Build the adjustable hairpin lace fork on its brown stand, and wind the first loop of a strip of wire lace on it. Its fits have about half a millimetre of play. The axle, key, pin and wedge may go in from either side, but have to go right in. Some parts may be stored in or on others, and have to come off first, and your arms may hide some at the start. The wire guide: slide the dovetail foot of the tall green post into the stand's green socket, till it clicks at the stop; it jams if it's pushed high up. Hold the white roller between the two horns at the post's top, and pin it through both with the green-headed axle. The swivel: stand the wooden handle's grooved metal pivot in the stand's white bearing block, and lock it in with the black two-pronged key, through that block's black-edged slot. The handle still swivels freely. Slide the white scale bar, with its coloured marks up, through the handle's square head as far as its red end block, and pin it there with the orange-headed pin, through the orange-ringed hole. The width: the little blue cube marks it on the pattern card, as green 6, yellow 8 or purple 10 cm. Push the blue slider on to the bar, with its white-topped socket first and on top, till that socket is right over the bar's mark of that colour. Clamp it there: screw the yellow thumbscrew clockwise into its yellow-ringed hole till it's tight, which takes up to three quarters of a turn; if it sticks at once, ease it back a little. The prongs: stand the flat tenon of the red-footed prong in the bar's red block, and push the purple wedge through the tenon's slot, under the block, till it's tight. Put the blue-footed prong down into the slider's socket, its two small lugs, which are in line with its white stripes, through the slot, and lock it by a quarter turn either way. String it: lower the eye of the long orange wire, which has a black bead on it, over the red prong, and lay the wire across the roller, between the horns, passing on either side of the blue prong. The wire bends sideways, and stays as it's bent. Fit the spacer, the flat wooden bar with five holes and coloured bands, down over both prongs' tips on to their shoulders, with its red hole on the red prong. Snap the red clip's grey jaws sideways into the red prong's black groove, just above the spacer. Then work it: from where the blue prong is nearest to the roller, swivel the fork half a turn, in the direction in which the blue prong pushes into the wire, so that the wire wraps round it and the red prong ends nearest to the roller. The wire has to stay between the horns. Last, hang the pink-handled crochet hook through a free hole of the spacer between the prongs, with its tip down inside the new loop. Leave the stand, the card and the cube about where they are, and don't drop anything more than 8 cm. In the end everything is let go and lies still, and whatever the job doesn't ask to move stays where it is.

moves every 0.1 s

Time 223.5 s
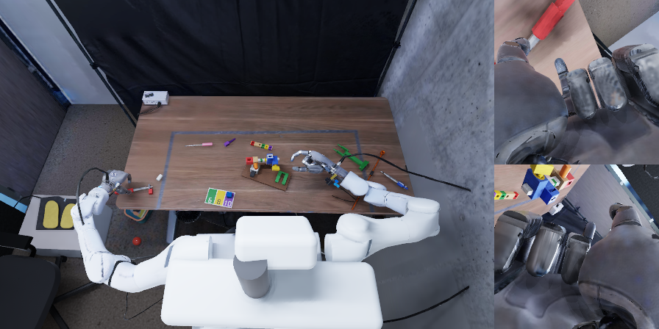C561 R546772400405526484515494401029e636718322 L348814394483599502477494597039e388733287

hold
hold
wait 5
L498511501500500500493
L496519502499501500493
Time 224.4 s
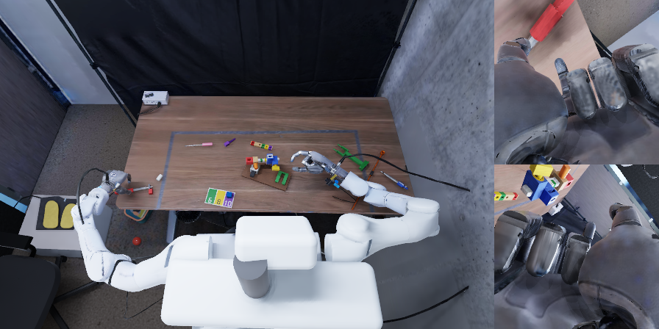C561 R546772400405526484515494401029e636718322 L347816395483598502478494597036e388733288

L497520501
L498513504
L498510505
L499511502
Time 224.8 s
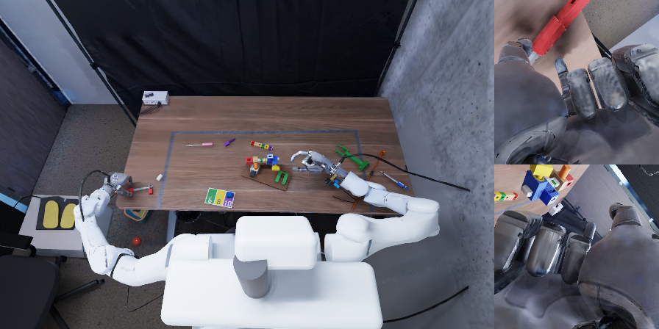C561 R546772400405526484515494401029e636718322 L346822395483598501478495597034e389735293

L500509502
L501509502
L502509501
L502510500
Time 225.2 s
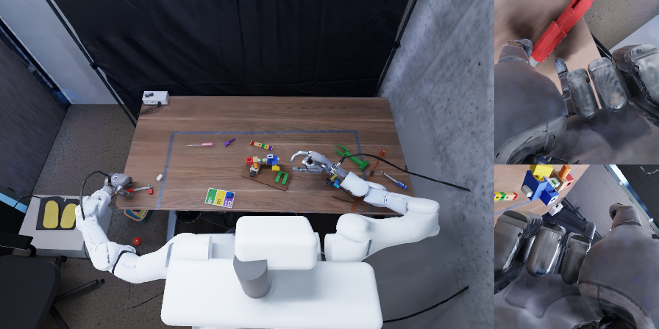C561 R546772400405526484515494401029e636718322 L345824396482598501478495597034e389735296

L502509500
L503507500500500499492
L503504500500500499492
L503503500500500499471
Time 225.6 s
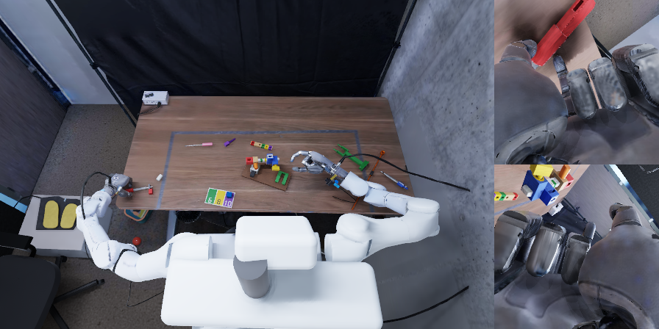C561 R546772400405526484515494401029e636718322 L345826396483598502478494597021e389736297

L503503499500500499475
L503503499500500499486
L503503499500500499486
L503503499500500499486
L503502499
L502502498
L502502498
L502502498
L501502498
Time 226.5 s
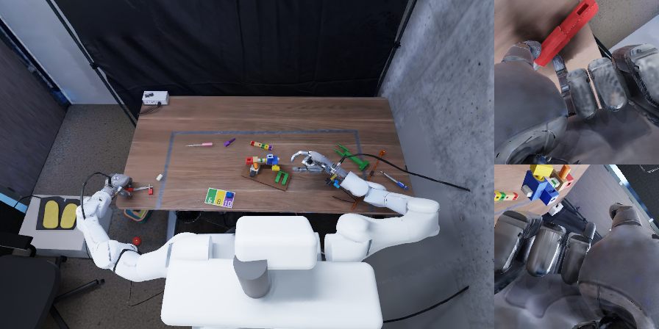C561 R546772400405526484515494401029e636718322 L345826396484599502478494597017e390736297

L501502499
L501502499
L501502499
L501502499
L504490499499500499490
L507477500500500498490
L519468504502501494490
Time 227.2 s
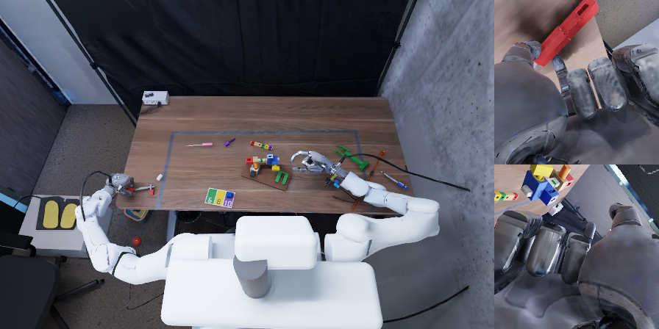C561 R546772400405526484515494401029e636718322 L349822396488599502477496597017e389736294

L529465508503500490490
L533472508503500489490
L532479507503500490490
L527484505502500492490
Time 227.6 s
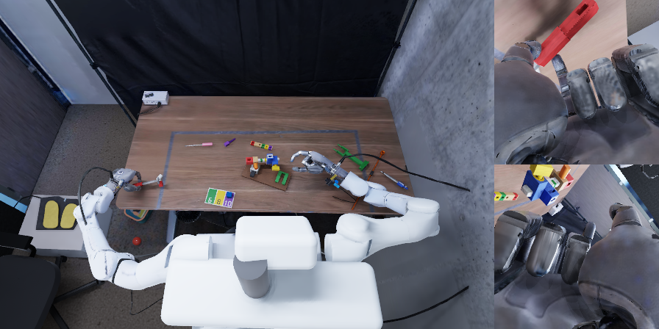C561 R546772400405526484515494401029e636718322 L361813398501600504477496597017e389736289

L527483507503500492490
L529482508503499491490
L528484507502499491490
L528485507502499492490
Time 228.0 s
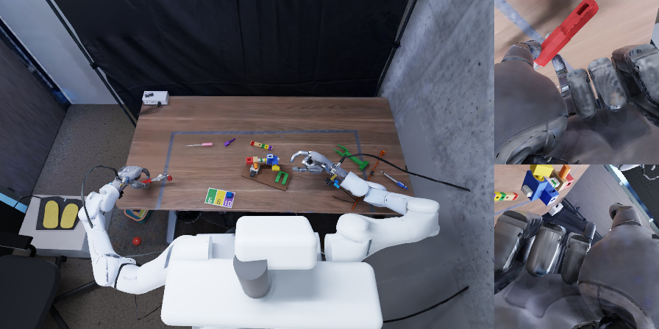C561 R546772400405526484515494401029e636718322 L375808400516599506477497597017e391739285

L529484508503499491490
L529484508503500491490e502502493
L528485507503500491490e502501493
L530486507502500492490
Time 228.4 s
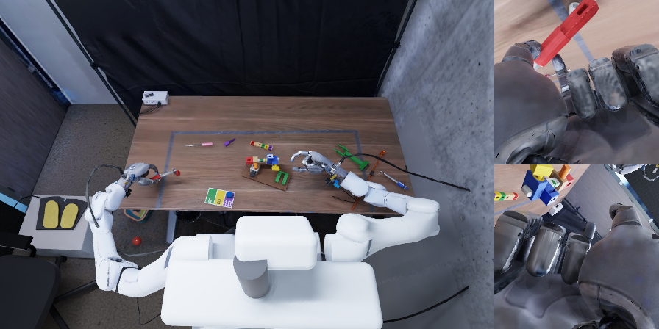C561 R546772400405526484515494401029e636718322 L388802402528595510476497597017e392740282

L529487507502500492490
L530486507502499491490
L532486508502499491490
L531487507502500491490
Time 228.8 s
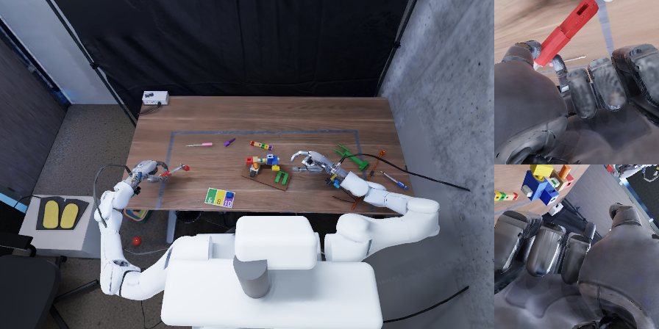C561 R546772400405526484515494401029e636718322 L400798404540591512476498597017e394743279

L530487507502500491490
L531486508502499491490
L531486508503500491490
L531487507503500491490
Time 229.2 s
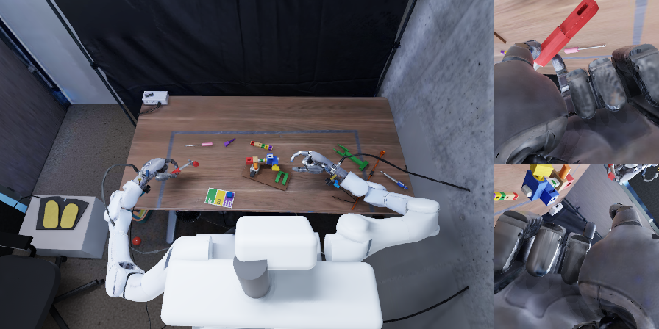C561 R546772400405526484515494401029e636718322 L413794406551585513476499597017e397747278

L532487508502499491490
L531485509503499491490
L532485509503500491490
L532486509502500490490
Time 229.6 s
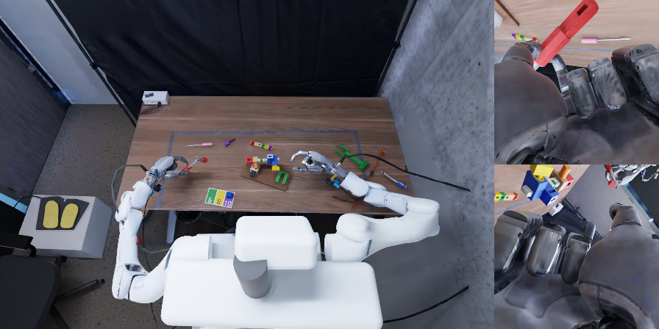C561 R546772400405526484515494401029e636718322 L426790408562577515476500597017e401751277

L531485509503500491490
L531486509503499491490
L533485510503499490490
L531486509502499491490
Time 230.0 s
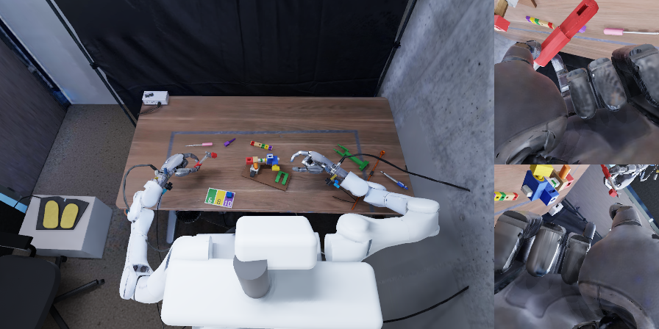C561 R546772400405526484515494401029e636718322 L439786410571568517476501597017e405755277

L531486509502499491490
L533486509503500490490
L532487508503500490490
L531487509503499491490
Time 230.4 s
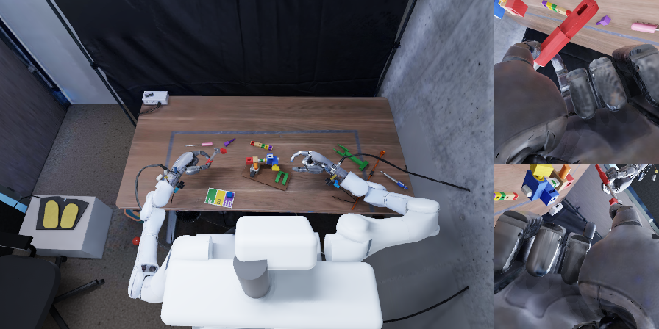C561 R546772400405526484515494401029e636718322 L452783412579558519476502597017e410760277

L532486510503499490490
L532487509502500491490
L531487509502500491490e511509507
L533486510503499490490
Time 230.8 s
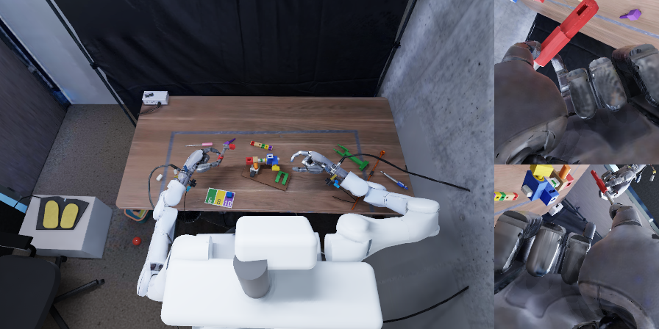C561 R546772400405526484515494401029e636718322 L464780414585548520476503597017e414763279

L532489509502500491490
L532490508502500490490
L532488510503499490490
L531490509502499491490
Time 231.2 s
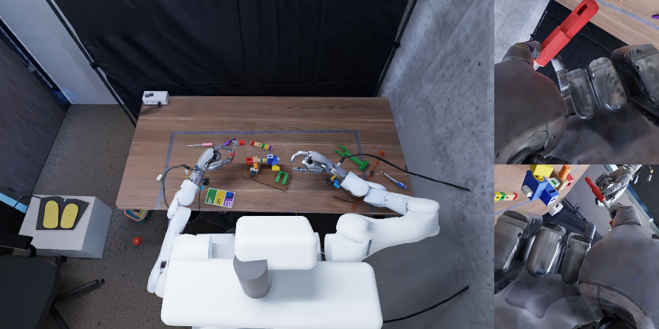C561 R546772400405526484515494401029e636718322 L479776417592534521476503597017e422768281

L531491509502500491490
L527493509502499491490
L524495508502499493490
L519495507501499494490
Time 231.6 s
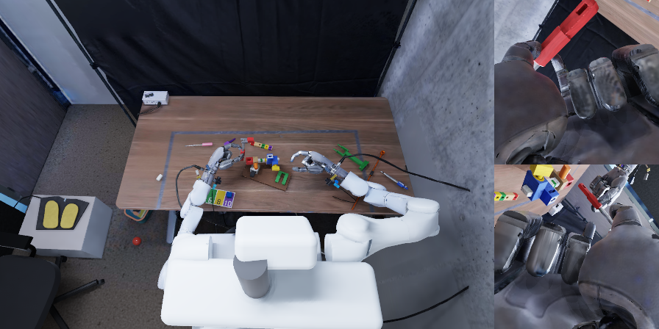C561 R546772400405526484515494401029e636718322 L490775419595524522476504597017e430772284

L510496506501500497490
L507499505501500498490
L506502506501499498490
L507504505500499497490
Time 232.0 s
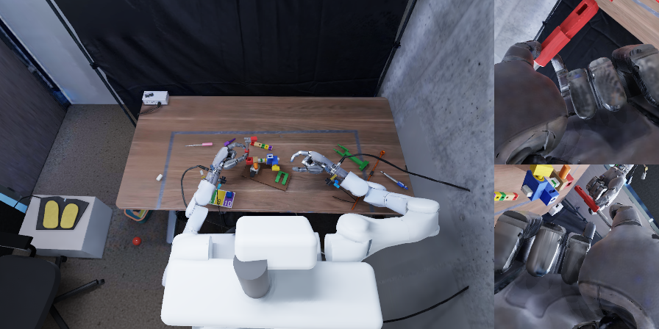C561 R546772400405526484515494401029e636718322 L495775419596520522477504597017e433773286

L505503505
L504502505501499498490
L504501505
L504502504500500498490
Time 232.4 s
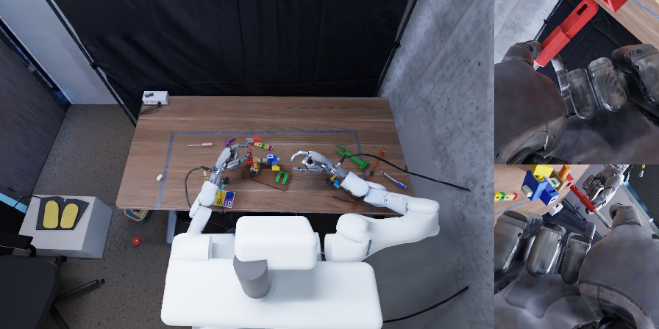C561 R546772400405526484515494401029e636718322 L497777420596517522477504597017e435774287

L503501504
L500500504
L499499504
L497498504
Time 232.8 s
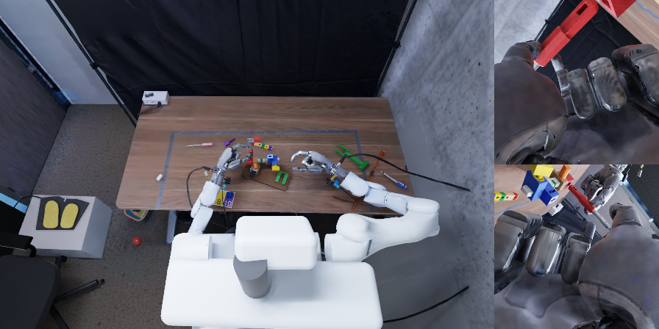C561 R546772400405526484515494401029e636718322 L499777420596516522477505597017e436774288

L497499503
L497499503
L497499503
L497499503
L498500502
L498500501
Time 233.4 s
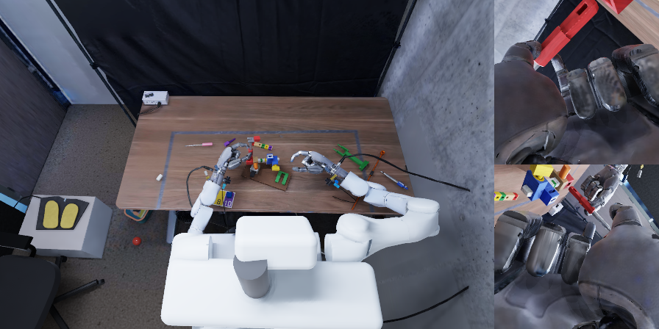C561 R546772400405526484515494401029e636718322 L498777421596516522477504597017e436774288

L498501501
hold
hold
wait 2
L499502500499500501490
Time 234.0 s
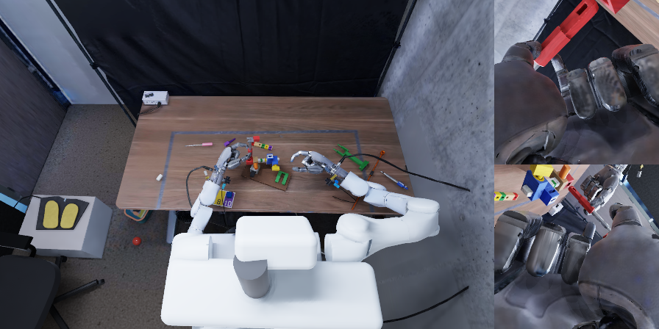C561 R546772400405526484515494401029e636718322 L498777421596516522476505597017e436774288

L498505501497500503490
L498504500497500503490
L500502499
L501502498
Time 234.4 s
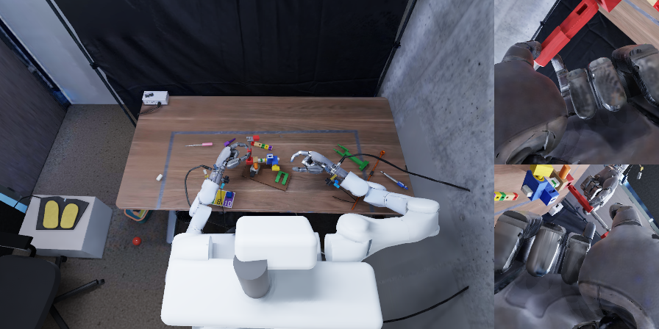C561 R546772400405526484515494401029e636718322 L497778422596519522476507597017e435773288

L501502498
L501502498
L501502498
hold
hold
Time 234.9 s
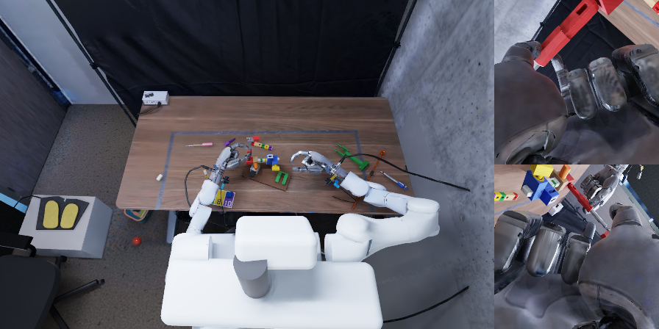C561 R546772400405526484515494401029e636718322 L497778421596520522476507597017e435773288

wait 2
L501501500
L501502500500499499490
L501504500
L501506500
L501506500
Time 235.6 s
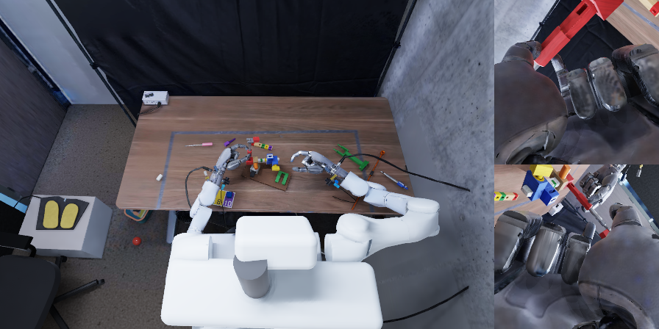C561 R546772400405526484515494401029e636718322 L497780421595519523476507597017e435774287

L501504501
L501504501
L501505501
L501503501
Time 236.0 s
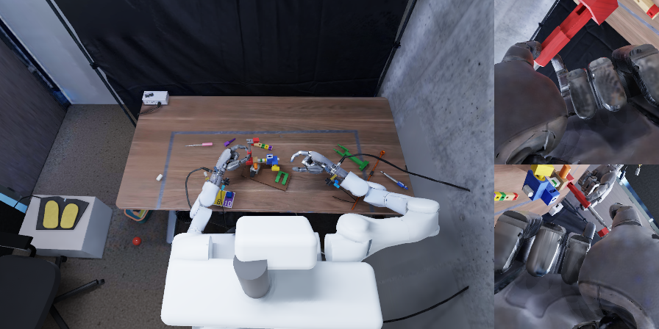C561 R546772400405526484515494401029e636718322 L497782421595519523475507597017e435774288

hold
hold
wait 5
L501502499
L501504499500502500490
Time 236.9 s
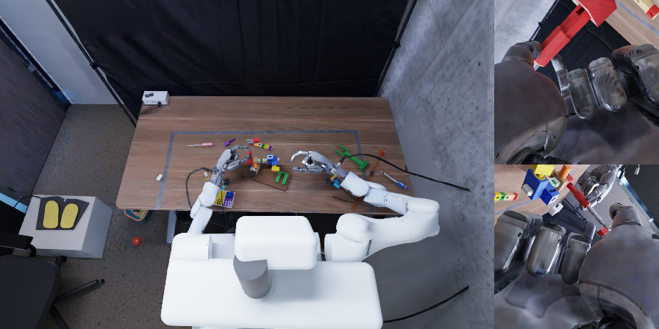C561 R546772400405526484515494401029e636718322 L497782421595519523475507597017e436774288

L500507500
L500510500
L501508499
L501507499
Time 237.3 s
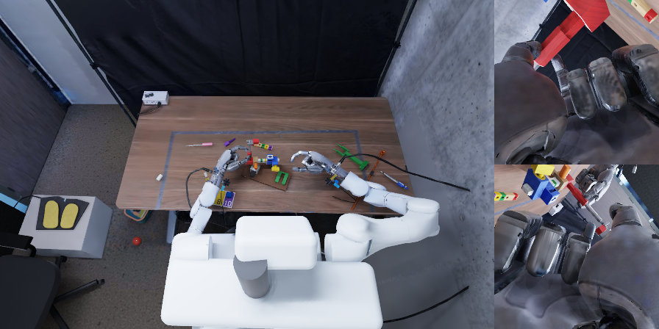C561 R546772400405526484515494401029e636718322 L497784422596518522477507597017e436774290

L500508499
L500508500
L501508500
L501508500
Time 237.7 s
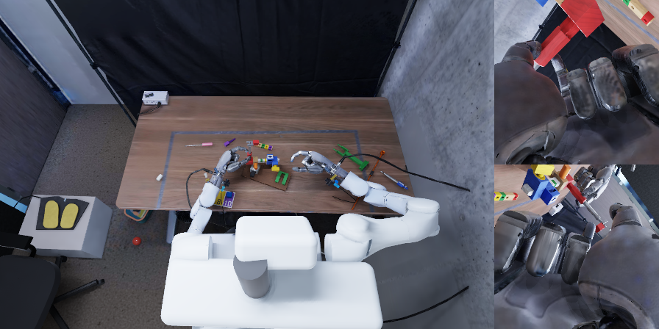C561 R546772400405526484515494401029e636718322 L497786422596519522477507597017e436774291

L500507500
L500507500
L500507499
L500507500
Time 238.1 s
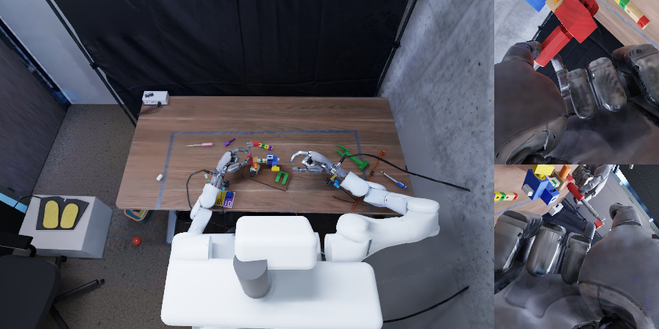C561 R546772400405526484515494401029e636718322 L497789421596519521477507597017e436774292

L501507500
L501508500
L500506500
L500505500
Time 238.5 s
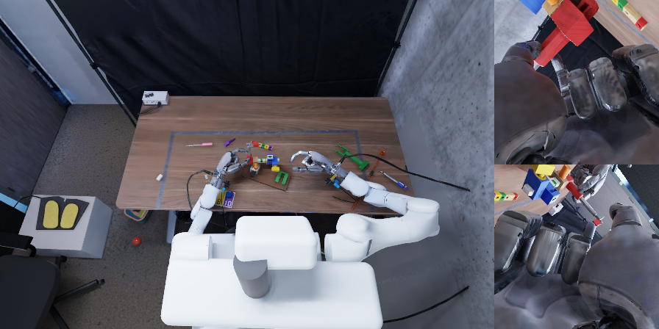C561 R546772400405526484515494401029e636718322 L497790422596518522477506597017e436774293

L501504499
L501504499
L501504499
L500504499
L500504499
L501504499
L501503499
R511496502 L500503499
R521491505 L500503499
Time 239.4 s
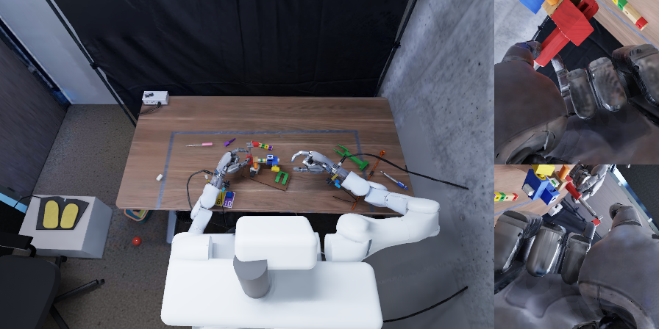C561 R548771400405526483516493401029e636717321 L497790422596518522477506597017e436774293

R510480512502502492500 L500503499
R491471515504502486500 L500503499
R474460516506500486500 L500503499
R467461517506500486500 L500503499
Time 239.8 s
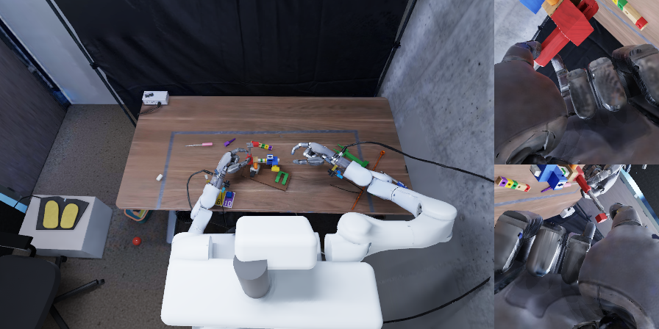C561 R545764406411544486512494401029e639708316 L497790422596518522477506597017e436774293

R466467516506500486500 L500503499
R466472515505501485500e500473505 L500503499
R473473511505500490500 L500503499
R473477509505500491500 L500503499
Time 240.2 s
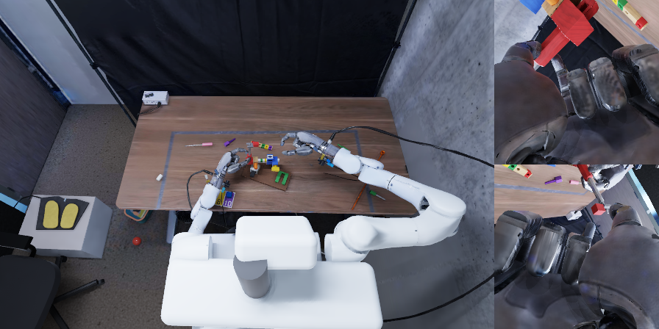C561 R534756411420560490510497401029e639699318 L497790422596518522477506597017e436774293

R472483512504501488500 L500503499
R473482508504499491500 L500503499
R472481510504499491500 L500503499
R471486514504501488500 L500503499
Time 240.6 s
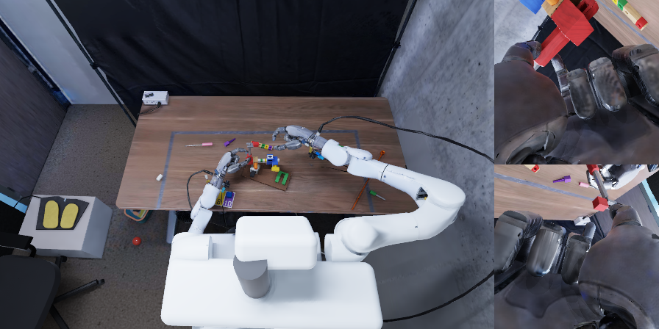C561 R526752415429570493508498400029e638695324 L497790422596518522477506597017e436774293

R473484510504500491500 L500503499
R475488509504499492500 L500503499
R477496510503500491500 L500503499
R476495508503500492500e482477530 L500503499
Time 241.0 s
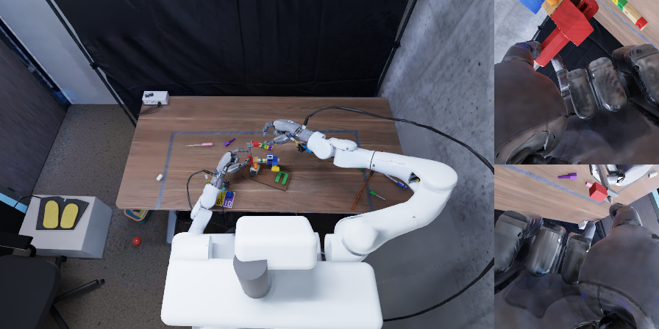C561 R514749420440580497508502400029e632687337 L497790422596518522477506597017e436774293

R482495507503500494500e484481522 L500503499
R490502504502500495500 L500503499
R494507503 L500503499
R495507502 L500503499
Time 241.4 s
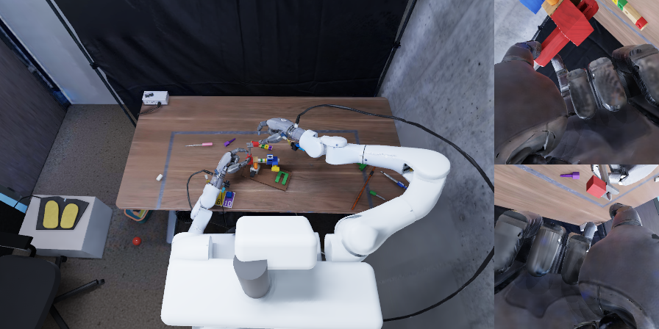C561 R510750421445583498508503400029e628682343 L497790422596518522477506597017e436774293

R497507501500500499500 L500503499
R497507501 L500503499
R496506501501500499500 L500503499
R497507501 L500503499
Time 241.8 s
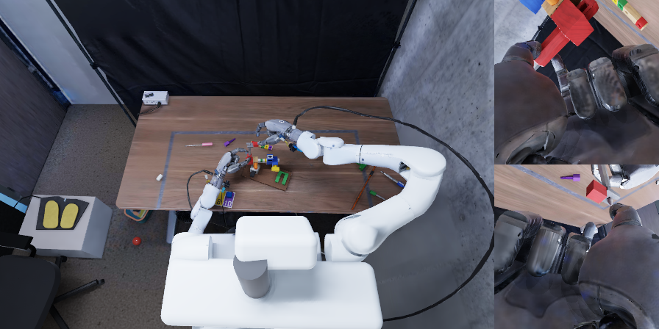C561 R509753422446584499508504400029e626683345 L497790422596518522477506597017e436774293

R498505501 L500503499
R499503501 L500503499
L500503499
L500503499
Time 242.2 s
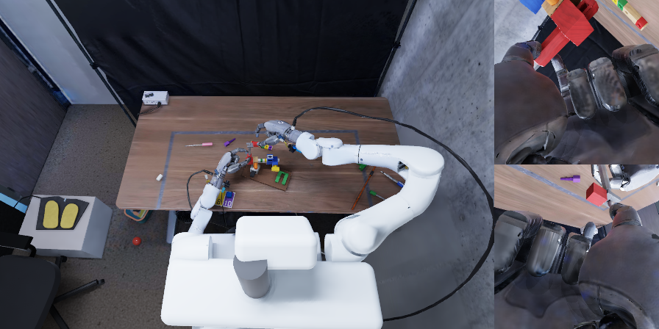C561 R508754422446584499508504400029e626683346 L497790422596518522477506597017e436774293

L500503499
L500503499
L500503499
L500503499
L500503499
R497509501500499501500 L500503499
R495516502500498503500 L500503499
R496519501499499503500 L500503499
R498518501499499503500 L500503499
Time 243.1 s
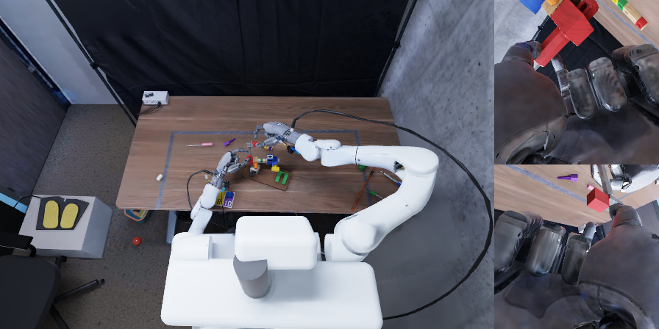C561 R506759423443582498510505401029e625687348 L497790422596518522477506597017e436774293

R497514500499499503500 L500503499
R499513501 L500503499
R499510500499499501500 L500503499
R499509500 L500503499
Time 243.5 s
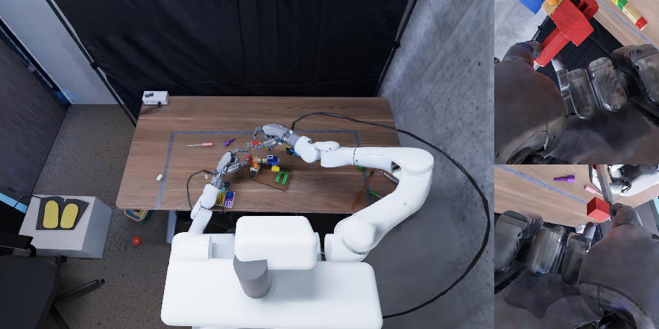C561 R505763423441581497511505401029e624689349 L497790422596518522477506597017e436774293

R500510500 L500503499
R500510499 L500503499
R500507499 L500503499
R500504499500500500470 L500503499
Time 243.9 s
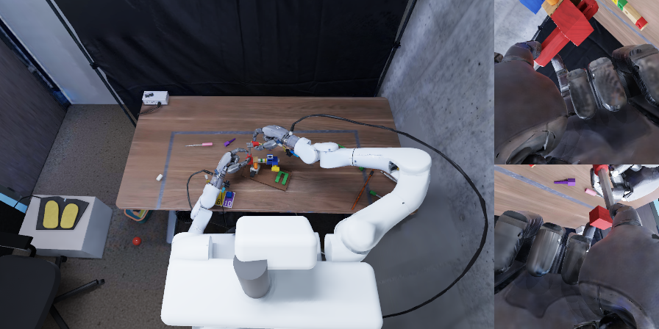C561 R505765423441581497511504401029e623691350 L497790422596518522477506597017e436774293

R500502499500500500470 L500503499
R500501499500500500489 L500503499
R500501499500500500489 L500503499
R500501498499500500489 L500503499
R500501498 L500503499
L500503499
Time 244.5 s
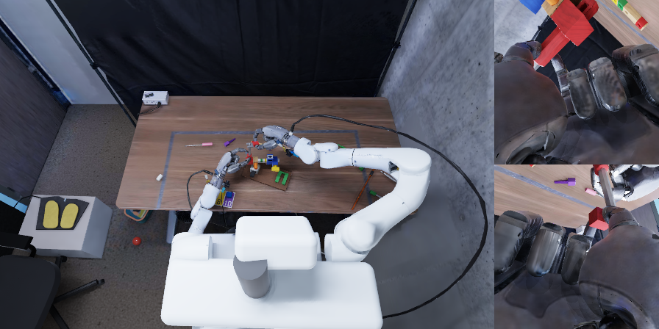C561 R505765423441580497511505401014e623691350 L497790422596518522477506597017e436774293

L500503499
L500503499
L500503499
L500503499
L500503499
L500503499
R500499500502500494490 L500503499
R500498500503500488490 L500503499
R500496500504500485490 L500503499
R501496500503500486490 L500503499
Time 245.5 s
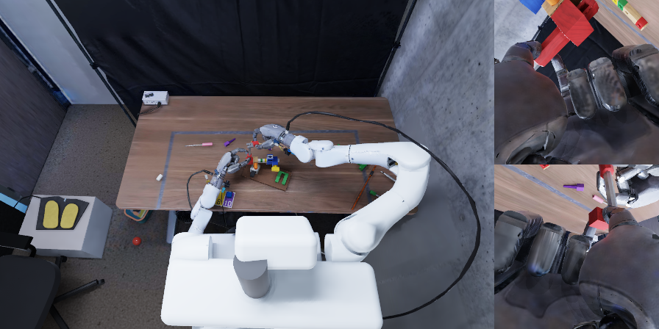C561 R505764423454589501511507401014e620685352 L497790422596518522477506597017e436774293

R504497501502500492490 L500503499
R506499502 L500503499
R509500503 L500503500
R510500504 L499503500
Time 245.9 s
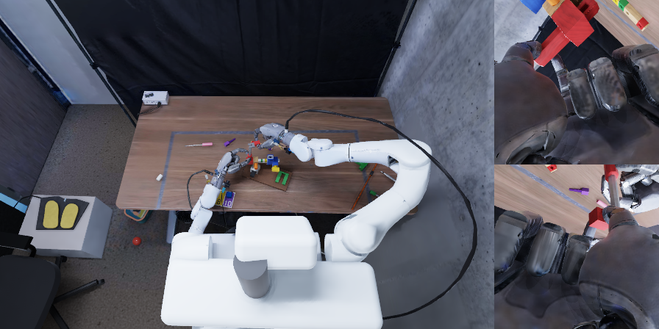C561 R507764423458591501512507401014e620683352 L497790422596518521477506597017e436774293

R510500504 L499503500
R509500504 L499503500
R508500505 L499503500
R508499505 L499503500
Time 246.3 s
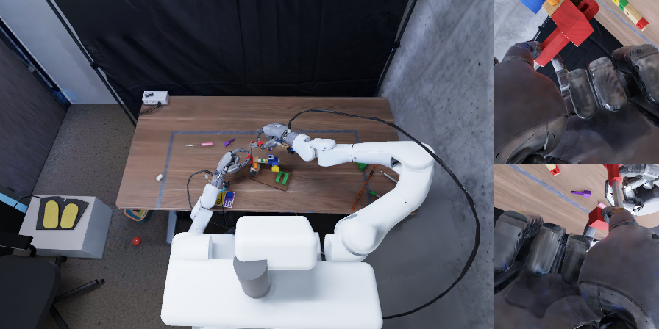C561 R510765423458591500512506401014e622683350 L497790422596518521477506597017e436774293

R508498506 L499503500
R506496506 L499503500
R504496506 L499503500
R502496505 L499503500
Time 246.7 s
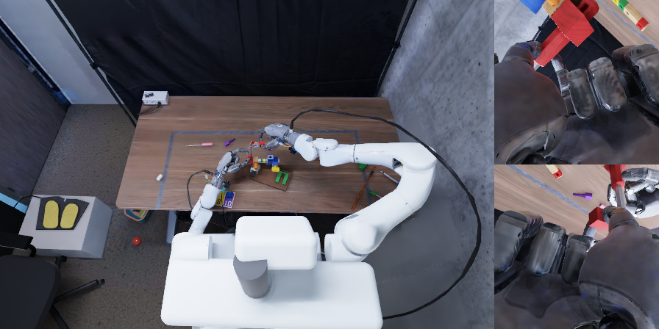C561 R512765423458591500512506401014e623683349 L497790422596518521477506597017e436774293

R501496505 L499503500
R501496505 L499503500
R501496505 L499503500
R500496504 L499503500
R500498502 L499503500
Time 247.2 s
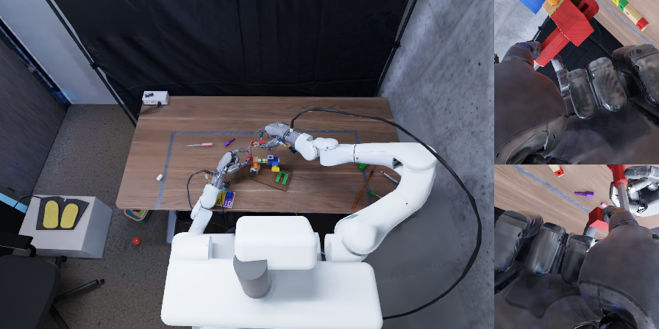C561 R512765424458591501512506401014e623683349 L497790422596518521477506597017e436774293

R499498501 L499503500
L499503500
L499503500
L499503500
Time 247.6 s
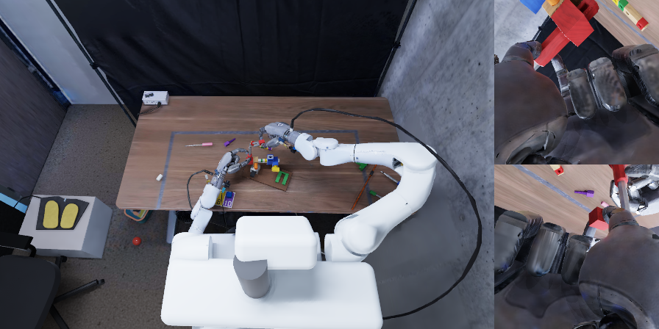C561 R512764425458591502512507401014e623682349 L497790422596518521477506597017e436774293

L499503500
R506489500 L500501499500500500519
R511477500 L501499499500500500519
R514468501 L493497498499500501514
R514465500 L483491498
